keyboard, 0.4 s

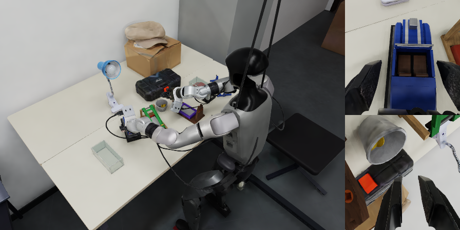R -46 862 1005, -73 53 44, -68 -60 -41, 21. L -207 912 852, -26 67 70, 94 -1 35, 73. Camera 961, 0 71 71, 100 0 0

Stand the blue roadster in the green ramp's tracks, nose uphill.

R> x1 L> x1
